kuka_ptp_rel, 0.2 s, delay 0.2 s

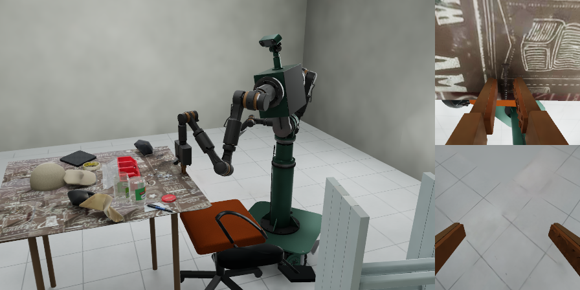R joints 116 -89 74 76 -9 -51 -156, 573 -420 -183, 66 -1 -75, -5 -100 -3, 72. L joints -102 -63 81 -133 -36 133 -67, 334 589 13, 0 1 -100, 78 -63 -1, 13. Base. Head 58 40. Camera -699 2181 846, 44 -83 -34, -88 -47 0

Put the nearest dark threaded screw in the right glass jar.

L: PTP_REL {A1 -0.04, A2 0.00, A3 -0.03, A4 0.34, A5 -0.05, A6 0.01, A7 0.18}
L: GRIP(0.0)
